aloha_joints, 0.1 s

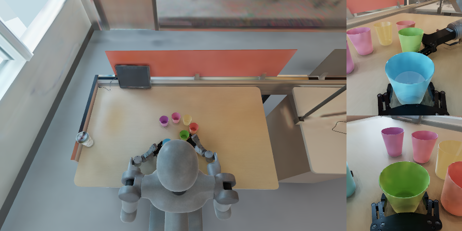R joints -12 9 -7 -86 -2 -3 36, 425 -55 26, 67 68 -29, 71 -70 1, 71. L joints 18 12 1 -85 -1 -15 -53, 350 85 25, 56 -80 -23, -82 -57 0, 71. Camera -105 16 1366, 48 2 -88, 3 -100 0
[0.309, 0.209, 0.012, -1.483, -0.025, -0.270, -0.927, 1.00, -0.209, 0.152, -0.128, -1.508, -0.041, -0.054, 0.631, 1.00]

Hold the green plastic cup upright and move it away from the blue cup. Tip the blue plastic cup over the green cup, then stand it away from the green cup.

[0.295, 0.207, 0.018, -1.473, -0.023, -0.267, -0.929, 0.43, -0.193, 0.173, -0.155, -1.495, -0.020, -0.054, 0.614, 0.44]
